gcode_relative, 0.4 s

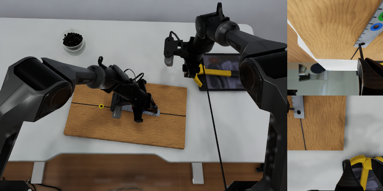R 431 -191 120, 0 -1 -100, 99 -11 0, 44. L 300 -73 73, -9 -63 -77, 99 -9 -4, 3. Camera -10 -8 844, 42 -4 -91, -1 -100 4

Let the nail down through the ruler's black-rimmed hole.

T1 G91 G1 X0.5 Y-0.1 Z0.6 A0.1 B-0.1 C0.0 S45.2
T2 G91 G1 X0.0 Y0.2 Z-0.3 A-0.1 B0.0 C0.2 S0.0
